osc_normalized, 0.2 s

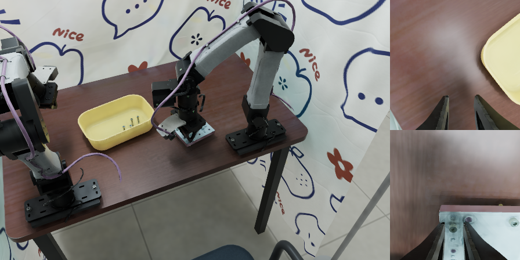R 62 -95 52, 0 0 -100, 98 20 0, 18. L 252 276 164, 37 -20 -91, -47 -88 0, 24. Camera -623 190 828, 64 -29 -71, -41 -91 0

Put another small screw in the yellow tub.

[0.002, 0.001, 0.002, 0.000, 0.000, 0.000, 0.64, 0.000, 0.000, 0.000, 0.000, 0.000, 0.000, 0.46]
